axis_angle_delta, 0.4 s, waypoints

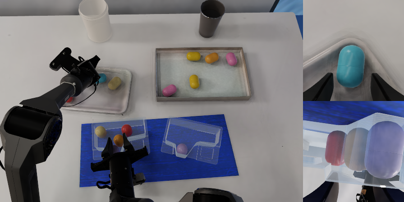R 244 110 70, 90 17 -41, -26 95 -16, 40. L 495 266 30, 47 35 -81, 74 -66 15, 45. Camera 9 1 855, 42 1 -91, 0 -100 -1

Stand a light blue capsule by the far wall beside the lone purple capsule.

right position: 2.1 -2.7 2.2; rotation: 0.66 0.34 -0.68 11.3; gripper: 3.9
left position: -0.2 0.0 -0.2; rotation: 0.49 0.85 -0.19 0.4; gripper: 3.2
